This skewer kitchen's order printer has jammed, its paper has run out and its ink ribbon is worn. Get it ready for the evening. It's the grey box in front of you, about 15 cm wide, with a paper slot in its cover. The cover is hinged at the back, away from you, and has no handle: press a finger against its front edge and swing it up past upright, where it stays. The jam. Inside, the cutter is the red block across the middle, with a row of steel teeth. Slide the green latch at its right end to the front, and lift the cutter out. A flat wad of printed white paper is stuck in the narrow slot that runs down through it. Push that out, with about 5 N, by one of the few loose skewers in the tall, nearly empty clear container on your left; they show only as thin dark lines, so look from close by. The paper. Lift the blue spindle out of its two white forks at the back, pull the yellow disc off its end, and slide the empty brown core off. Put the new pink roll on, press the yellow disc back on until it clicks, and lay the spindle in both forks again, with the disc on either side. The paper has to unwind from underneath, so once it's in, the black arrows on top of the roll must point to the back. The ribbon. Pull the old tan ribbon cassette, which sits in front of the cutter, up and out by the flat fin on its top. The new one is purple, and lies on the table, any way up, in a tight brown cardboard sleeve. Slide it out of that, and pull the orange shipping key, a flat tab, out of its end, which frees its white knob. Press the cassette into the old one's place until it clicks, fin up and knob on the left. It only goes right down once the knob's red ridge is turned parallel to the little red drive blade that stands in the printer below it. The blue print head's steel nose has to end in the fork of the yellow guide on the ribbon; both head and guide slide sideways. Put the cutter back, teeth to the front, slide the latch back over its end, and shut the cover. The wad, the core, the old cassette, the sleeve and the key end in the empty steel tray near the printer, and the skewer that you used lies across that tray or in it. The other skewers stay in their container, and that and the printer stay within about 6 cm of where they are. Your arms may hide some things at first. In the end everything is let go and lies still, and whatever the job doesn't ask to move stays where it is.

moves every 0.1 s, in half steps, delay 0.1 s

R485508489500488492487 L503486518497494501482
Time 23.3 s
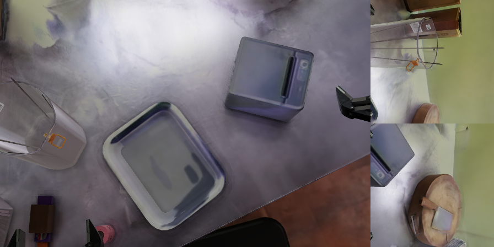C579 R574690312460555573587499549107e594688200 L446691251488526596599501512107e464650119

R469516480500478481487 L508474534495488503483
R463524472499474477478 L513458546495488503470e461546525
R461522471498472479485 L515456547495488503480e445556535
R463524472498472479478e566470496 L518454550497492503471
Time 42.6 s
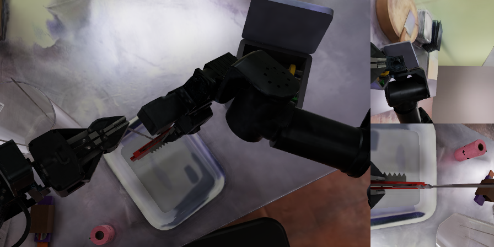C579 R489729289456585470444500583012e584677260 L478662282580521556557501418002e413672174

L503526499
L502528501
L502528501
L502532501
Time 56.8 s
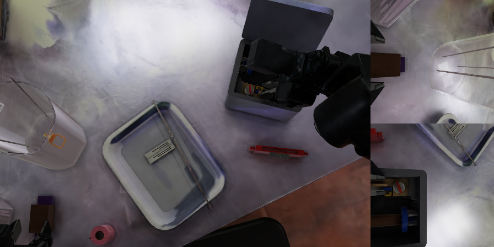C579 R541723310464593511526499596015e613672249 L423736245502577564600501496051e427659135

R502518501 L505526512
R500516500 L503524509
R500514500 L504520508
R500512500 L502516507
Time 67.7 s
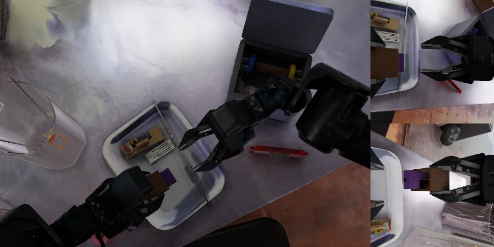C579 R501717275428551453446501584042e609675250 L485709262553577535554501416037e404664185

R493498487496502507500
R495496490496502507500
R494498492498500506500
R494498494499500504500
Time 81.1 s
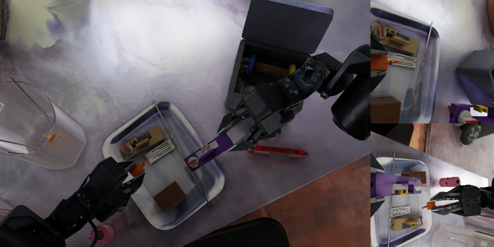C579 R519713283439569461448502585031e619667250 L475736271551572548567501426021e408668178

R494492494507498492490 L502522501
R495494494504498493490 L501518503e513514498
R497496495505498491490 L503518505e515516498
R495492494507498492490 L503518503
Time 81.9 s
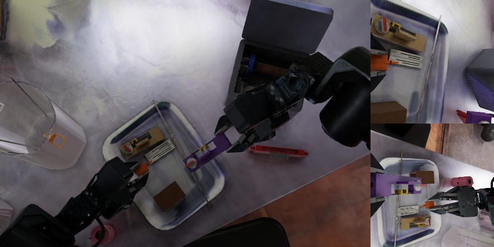C579 R518711283447578467447501585031e618665254 L476743272551572548567501426021e412672178

R495496494504498495490 L499510502
R495496494 L499510502
R495496494 L499506502500500500514
R497498497 L500502500498500499510
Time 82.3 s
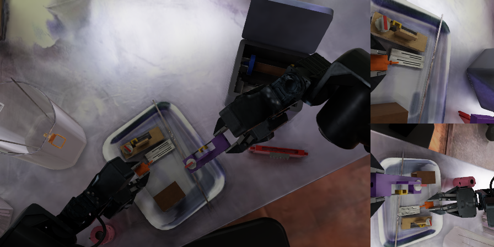C579 R518711283449580468447501585031e617665255 L476745272551572548567501426021e412672178

R497498497 L500500500500500500507
R497500497
R499500496
R499500496
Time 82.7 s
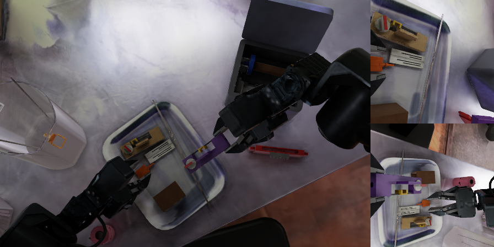C579 R518711282449580468447501585031e617665255 L476745273551572547567501426030e412672178

R499500496
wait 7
L495470494
L488442490
L486436491
R487498494504500495490 L490438484499504502500
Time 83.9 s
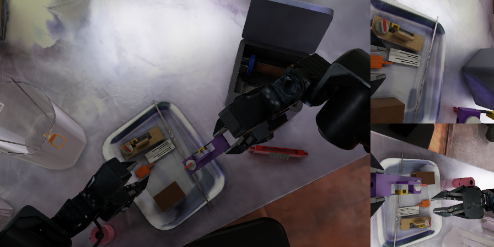C579 R518711282449580467447501585031e617665255 L475738271551572547567501426030e410669177

R477496486506500489490 L497434476499506502500
R469492484507498492490 L498438479499506502500
R469490486506498494490 L504442474499510502490
R471492485507500492490 L508440467499514502490
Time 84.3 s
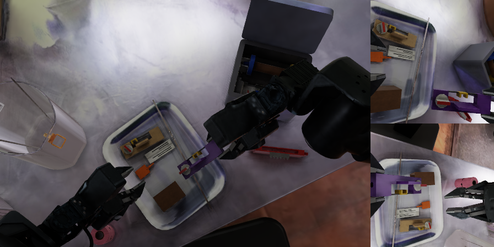C579 R515711280455584470447502585031e613666257 L475725266553573544564500423028e404663175

R471492487507500492490 L508444469499514502493
R471492485506498494490 L512454476499510504493
R472492489506498494490 L514462481499508504494e497494503
R476492490506498494490 L514464488502508501500
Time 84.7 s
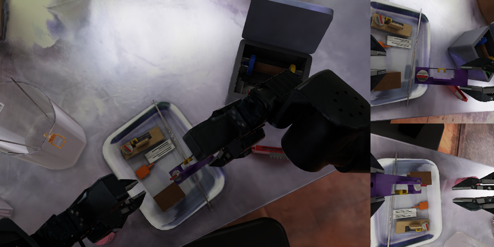C579 R510710276460588474447502585031e607667261 L477716260555574539558500418017e400657175

R480492491506500495490 L511470491500508500500
R487494496 L507484492
R487496496503500497490 L509492505
R487496496 L512498508
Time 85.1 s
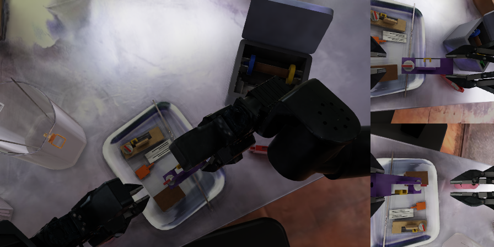C579 R507710275464590476447501585031e603668264 L480711258556574536554500416015e400657176

R485494495503498497490 L515500507
R488496498 L513500506
R488496498505500497490 L511500506
R490496499 L510500507
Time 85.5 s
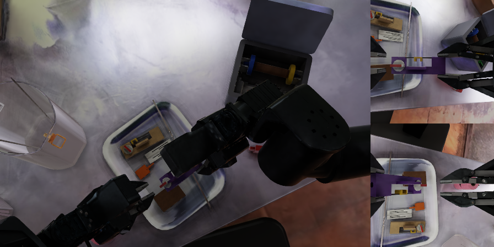C579 R505709274466591478447501585031e599667266 L482711260556574536554500416015e402660179

R489496496503500499490 L508502507
R490496499503500497490 L508502507
R492496500 L505502504
R495496503
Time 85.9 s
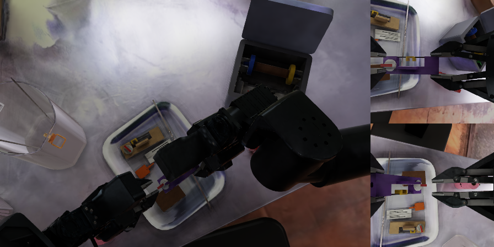C579 R503709272468592478447501585031e597667267 L484711261556574536554501416015e403662180

R499498504
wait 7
L508510502
L517522505
L521524507498502499500
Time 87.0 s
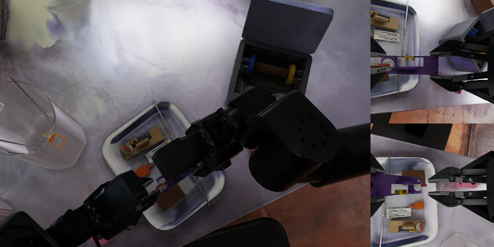C579 R503709273468592479447501585031e596667268 L485713261556574537554501416015e404663181

L517518505
L513514506
L511514504
L508508502501500498495
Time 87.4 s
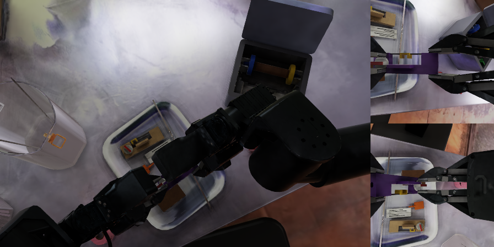C579 R503709273468592479447501585031e596667268 L488717263556575536554500416015e406666183

L504500501501500498495
L500500500500500500494
L500500500500500500495
L500500500500500500495
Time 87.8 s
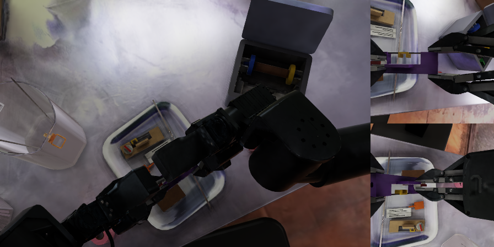C579 R503709273468592479447501585031e596667268 L488717263556574536554500416006e407667183

L500500500500500500495
hold
hold
L500500500519526512505
L500500500538554525500
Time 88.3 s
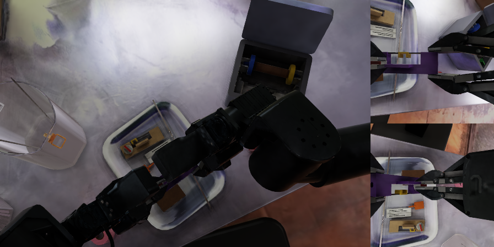C579 R503709273468592479447500585031e596667268 L488717263556574536551504414004e406666184

L502500494545564529500
L502500494545562529500
L502500494545562529500
L502500494545562529500
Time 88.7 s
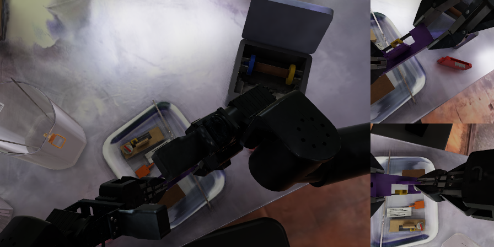C579 R503709273468592479447501585031e596667268 L488717264556574536499545411004e399656187

L501500496545562529500
L501502496545562529500
L501502496524536516514
L499502496503508503507
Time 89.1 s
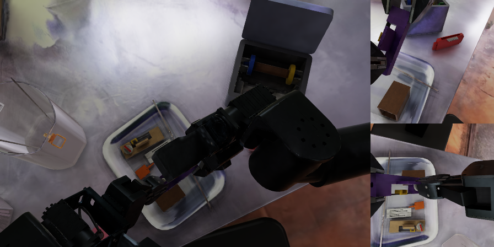C579 R503709273468592479447501585031e596667268 L489717263557574536461563433006e397652189

hold
hold
hold
hold
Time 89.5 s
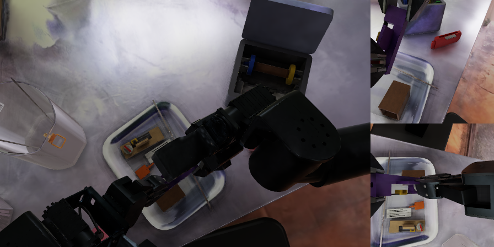C579 R503709273468592479447501585031e596667268 L488717263557574536459563434011e396650188

hold
L488482490
L474464481
L480472491485478489500
L492490500467454479500
L500498500460448475500
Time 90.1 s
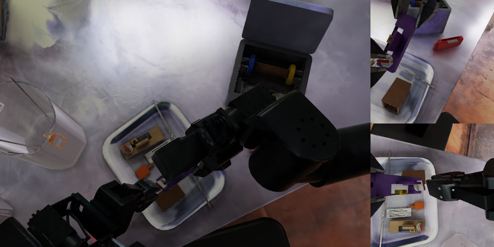C579 R503709273468592479447501585031e596667268 L484713261556574536476556421011e395647186

L506496500460448475500
L503494503462448475500e516532490
L506492502462448473500e518536489
L514484509475462473500
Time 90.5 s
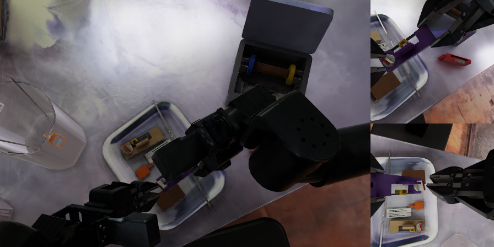C579 R503709273468592479447501585031e596667268 L485713260557575535515533407011e396651184

L523474514489478474500
L522474515494482473507
L520476517492482472507
L520476517491480474508
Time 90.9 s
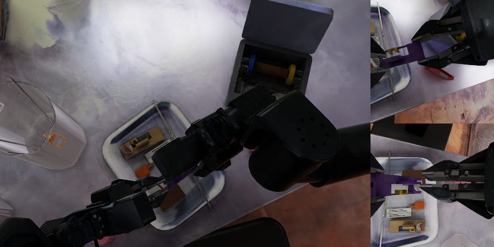C579 R503709273468592479447501585031e596667268 L489709262564567538537517408015e398655182

L520476517493480475505
L522476515494482473506
L520478515494482473500
L512486510497490484500
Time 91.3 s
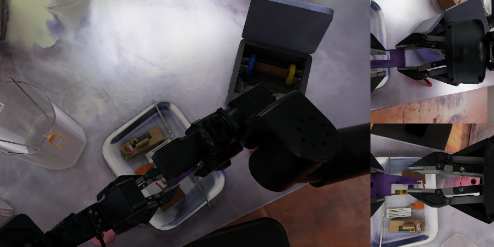C579 R503709273468592479447501585031e596667268 L494704265571556544551503414023e400657180

L503496505
L499498504
hold
hold
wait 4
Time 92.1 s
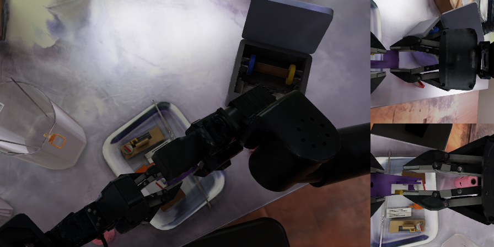C579 R503709273468592479447501585031e596667268 L495703266572553545553500415024e401659179

hold
L508510507
L517522512
L522528511
L522528511
L510520503
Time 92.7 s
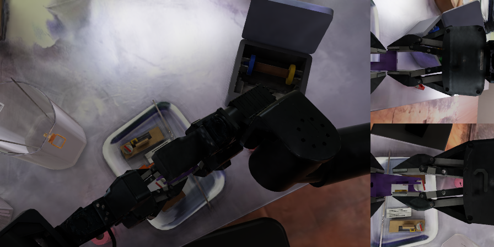C579 R503709273468592479447501585031e596667268 L497707268572553545553500415024e404663181

L499514496
L492512493
L490514493
L490514493
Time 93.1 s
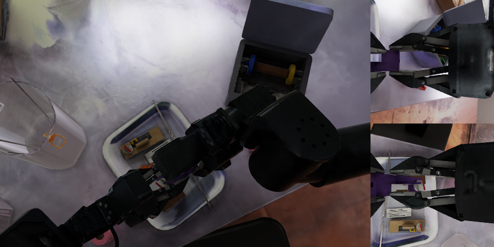C579 R503709273468592479447501585031e596667268 L497710268572552545553500415024e404664180

L490514491
L494510494
L497506495
L494492494
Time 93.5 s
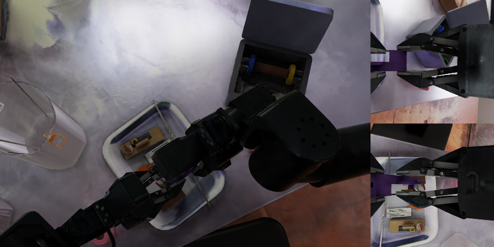C579 R503709273468592479447501585031e597667267 L496711267572553545553500415024e403662179

L488482490
R507502504493500508490 L476474488499500504500
R514504509488500517490 L470472482496500505500
R524510516487504521490 L471492487502498501509
